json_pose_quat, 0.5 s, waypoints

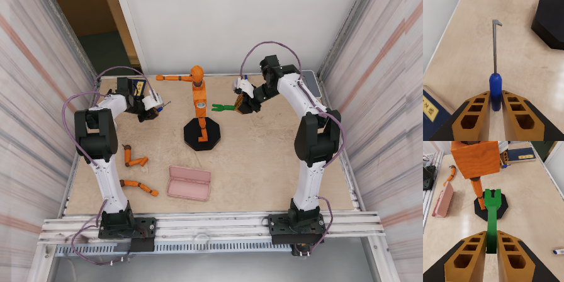R 404 -108 191, 5 71 -70, 99 -13 -7, 14. L 492 243 54, 38 -50 -78, -91 -36 -21, 15. Camera -171 4 939, 50 -1 -87, -2 -100 0
{"right": {"position": [0.404, -0.108, 0.191], "rotation": [0.278, -0.704, -0.597, -0.268], "gripper": 0.014}, "left": {"position": [0.492, 0.243, 0.054], "rotation": [0.096, 0.762, -0.556, 0.318], "gripper": 0.015}}

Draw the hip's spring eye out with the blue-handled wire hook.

{"right": {"rotation": [0.278, -0.705, -0.594, -0.269], "gripper": 0.000}, "left": {"position": [0.508, 0.170, 0.106], "rotation": [0.226, 0.703, -0.476, 0.477], "gripper": 0.000}}
